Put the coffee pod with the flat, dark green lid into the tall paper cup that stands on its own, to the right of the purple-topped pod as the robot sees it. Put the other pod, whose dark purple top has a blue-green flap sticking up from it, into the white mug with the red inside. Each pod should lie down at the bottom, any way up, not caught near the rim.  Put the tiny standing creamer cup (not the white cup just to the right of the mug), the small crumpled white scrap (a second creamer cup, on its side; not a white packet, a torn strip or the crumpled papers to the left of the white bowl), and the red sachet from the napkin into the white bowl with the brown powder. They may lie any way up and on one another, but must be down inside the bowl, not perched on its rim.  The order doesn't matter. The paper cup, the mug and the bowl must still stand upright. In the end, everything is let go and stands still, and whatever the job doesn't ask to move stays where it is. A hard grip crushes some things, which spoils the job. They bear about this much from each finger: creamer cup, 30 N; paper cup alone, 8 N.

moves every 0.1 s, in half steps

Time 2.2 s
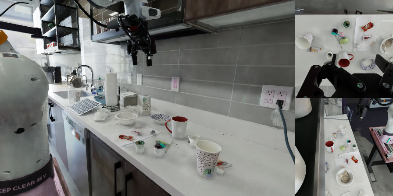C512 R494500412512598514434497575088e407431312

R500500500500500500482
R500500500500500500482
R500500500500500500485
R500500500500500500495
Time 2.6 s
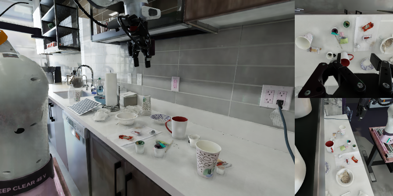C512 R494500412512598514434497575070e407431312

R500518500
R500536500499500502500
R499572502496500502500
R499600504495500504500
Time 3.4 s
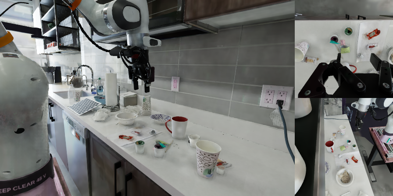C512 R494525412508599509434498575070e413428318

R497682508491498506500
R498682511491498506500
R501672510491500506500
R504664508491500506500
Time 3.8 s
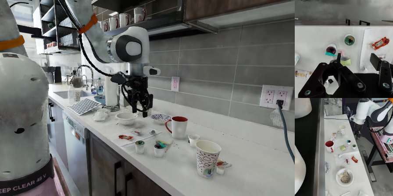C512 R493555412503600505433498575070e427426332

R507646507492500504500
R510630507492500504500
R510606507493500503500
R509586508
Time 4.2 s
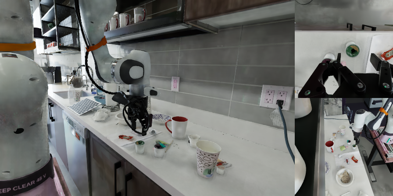C512 R492574412500600501433499574070e440428345

R511562512
R513544513497502501500
R513530513
R514520512
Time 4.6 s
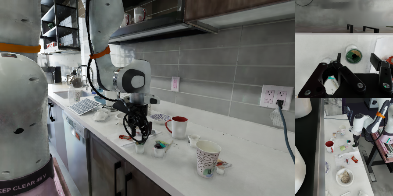C512 R492582412499600500433499575070e446430350

R512510511
R512506508
R513500506
R513498506
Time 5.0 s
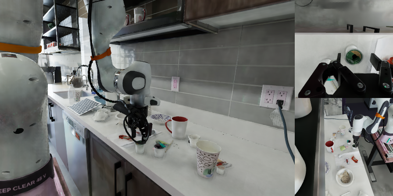C512 R492583412498600500433499575070e447431351

R513498506
R513498506
R513498506
R511498505
R511498505
R508500506
R507500504
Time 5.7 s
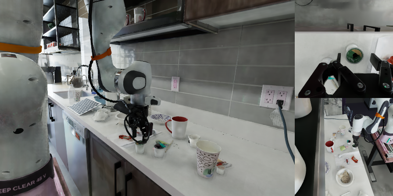C512 R493583413499600500434499575070e447431351

R507500504
R507500504
R507500504
R507500504
R505500503
R502500504
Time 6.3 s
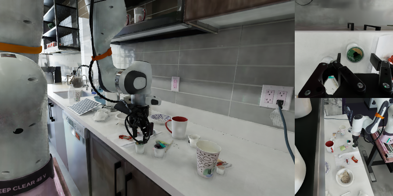C512 R493583413499600500434500575070e448431352

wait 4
R501506503
R501512503
R502520504
R501524506
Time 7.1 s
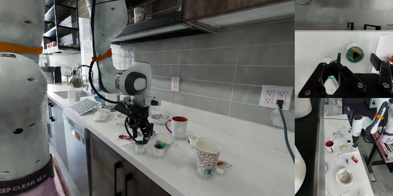C512 R493584414500600500434500575070e449431353

R502520504
R502520504
R503520502
R503514499
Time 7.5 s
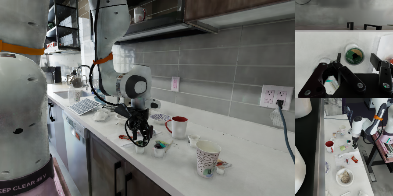C512 R493587414499600500434500575070e451433355

R504512498
R504510498
R504506498
R504504498
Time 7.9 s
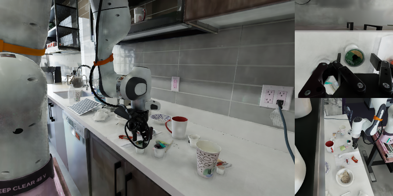C512 R493588414499600500434499575070e452433356

R505502496
R504502493
R503500492
R503500492
R503500492498500499464
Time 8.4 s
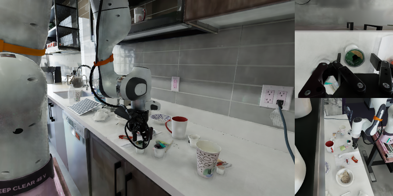C512 R493589414499600500434499575068e452434356

R503500492498500499464
R501500491500500500467
R500500493500500500478
R500500493500500500485
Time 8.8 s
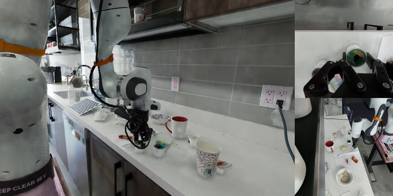C512 R493589414500600500434500575048e453434356

R500500493500500500485
R500500493500500500485
R500500493
R500500493
R500500493
R497500493
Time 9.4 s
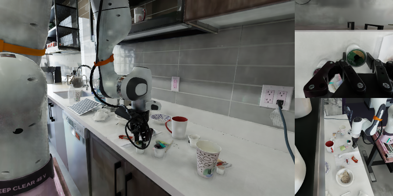C512 R494589414500600500434500575048e453434356

R496500495
R495500497
R495500497
R495500497
R495500497
R495500497
R495500497
R495500497
R493484496
R494466494
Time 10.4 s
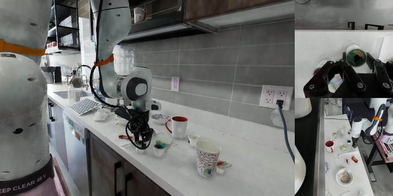C512 R494589414500600500433500575048e452433355

R500430493
R507394490
R534362477
R558342464
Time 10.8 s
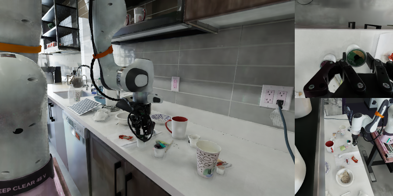C512 R496578412500600500433500574048e446430349

R591348446
R618364432
R636394425
R646420422
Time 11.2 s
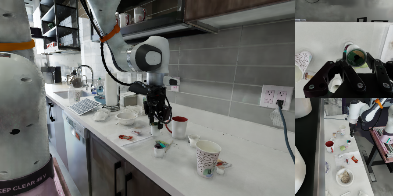C512 R513560402501600500433501574048e438427338

R652442423
R656454424
R657464429
R657474434
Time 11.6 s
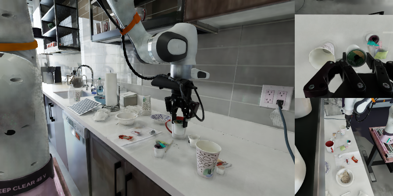C512 R534552388502600501434501575048e443427337

R643494444
R631512451498500506490
R603536468498500506490
R580552481498500506490
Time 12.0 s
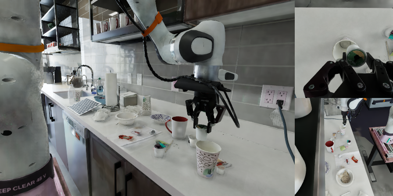C512 R551554379501600500433501575048e453430340

R554556495
R540554505
R529544510
R524534511
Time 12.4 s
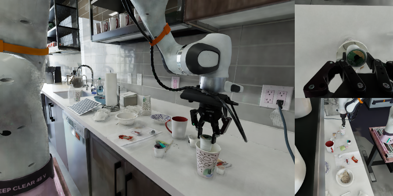C512 R554563377500600498433501574048e460433344

R522524510
R522518510
R519514511
R519512511
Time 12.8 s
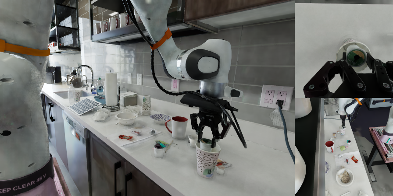C512 R554566377500600498433501574048e462434345

R518506509
R518502509
R518498509
R518496509
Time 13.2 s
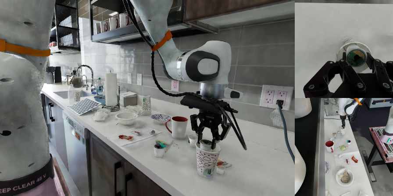C512 R555567377500600498433501574048e463435345

R518496509
R516498508
R510500507
R504502505
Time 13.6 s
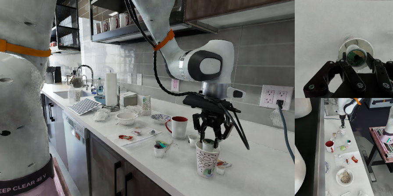C512 R557566378500600499433501575048e463435345

R498502506
R498500506
R497500505
R497500505
R498500503
R498500503
R498500503
R498500503
R497500505
R498500503
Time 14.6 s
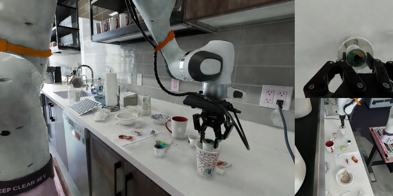C512 R557567378500600500433500575048e464435345

hold
hold
hold
R497500501500500500522
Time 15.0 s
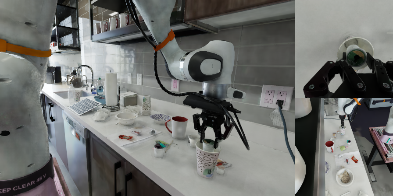C512 R557567378500600500433500575048e464435345

R497498501500500500522
R497498501500500500522
R497498501500500500513
R497482501
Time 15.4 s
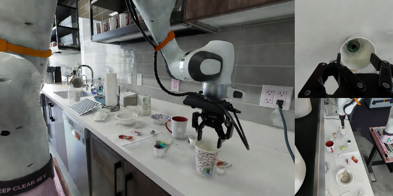C512 R557567379500600500433500574070e464435345

R496464499
R478454512
R454448522
R415462544499504502500
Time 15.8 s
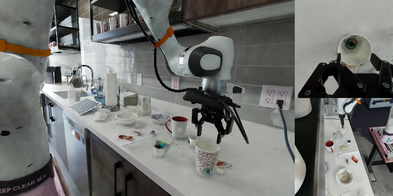C512 R556563381500600500433500574070e461434345

R381482563499508502500
R349504579497510501500
R331516584497512501500
R333524581498512496500
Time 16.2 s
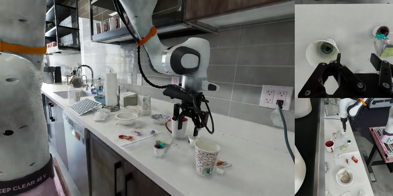C512 R538563395497600501436497576070e455432345

R344528572497510493500
R371540553497510493500
R394552537497508493500
R430558516497508493500
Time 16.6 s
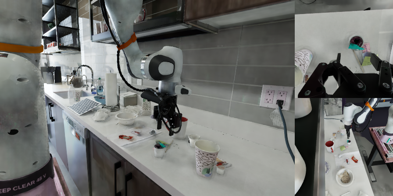C512 R519570406497600501438497579070e450431347

R457564503497506493500
R480558494497504493500
R491550492496502495500
R494538494496502495500
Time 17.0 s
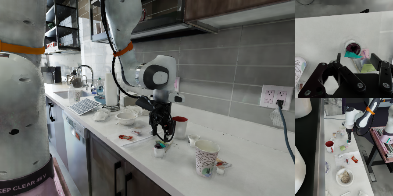C512 R515578407497600501440498580070e453432350

R496528495
R498516496
R498508496
R498504496
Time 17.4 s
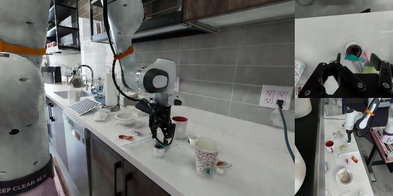C512 R515580407498600501440498580070e455433351

R498502496
R496502495
R496502495
R496502495
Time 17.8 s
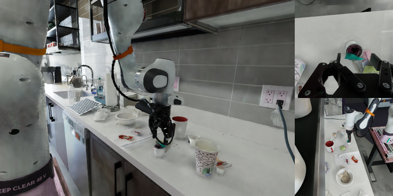C512 R516580407499600500440499580070e455433351

R496502495
R496502495
R497502493
R497502493
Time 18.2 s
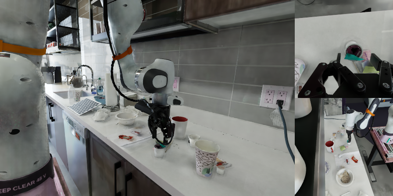C512 R515580407499600500440500580070e454433352

R499500494
R499500494
R498500496
R498500496
R498500496
R498500496
R499500494
R498500496
R498498496
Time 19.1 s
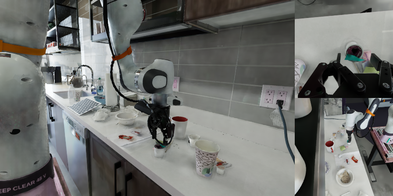C512 R515581407499600500440500580070e454433352

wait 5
R500506500
R502514501
R503524502
R504534505
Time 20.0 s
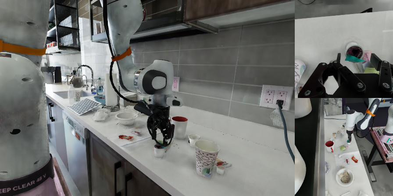C512 R515582406500600500440500580070e455433352

R506534506
R506534506
R506530506
R508528506
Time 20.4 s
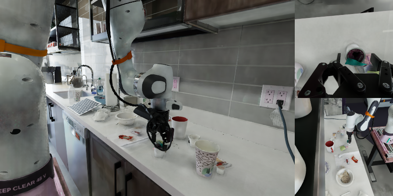C512 R515586406500600500440500580070e457435354

R508524506
R508522506
R507518507
R509514508
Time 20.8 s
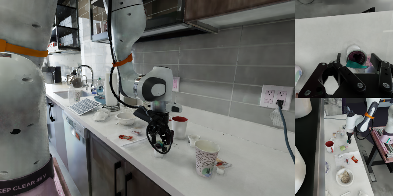C512 R515588406500600500440500580070e458435355

R507512507
R507510504
R505508503
R503508502
R503506502500500500463
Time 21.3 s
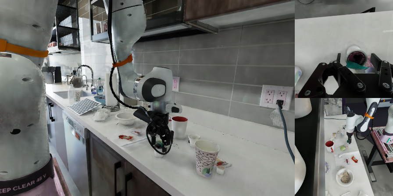C512 R515588406500600500440500580069e459436355

R503506502500500500463
R503508502500500500466
R503508502499500502477
R503508502499500502487
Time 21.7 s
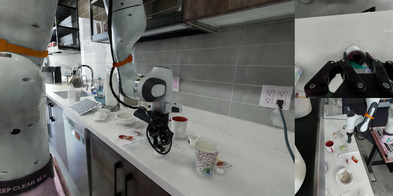C512 R515588406500600500440500580045e459436355

R502508501499500502488
R502508501499500502488
R502508501499500502488
R502508501
R502508501
R502508501
R502508501
R502508501
R502508501
R502508501
R502508501
R502508501
R502508501
R502508501
R502508501
R501490503
R499472502
R503434507
R507398512
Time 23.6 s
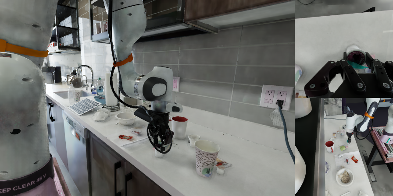C512 R515586406500600499440501580045e458435354

R523358537
R533334558
R550342591
R561360615
